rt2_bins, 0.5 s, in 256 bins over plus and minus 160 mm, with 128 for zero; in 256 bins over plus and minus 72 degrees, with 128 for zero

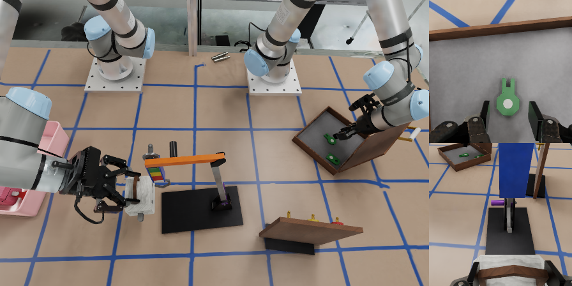R 648 -150 222, -6 76 -64, 100 8 0, 71. L 380 573 75, -29 -18 -94, -54 84 0, 46. Camera 866 12 838, -50 7 -86, 3 100 6

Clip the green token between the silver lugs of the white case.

0 75 125 133 128 128 128 165 124 126 102 128 128 128 124
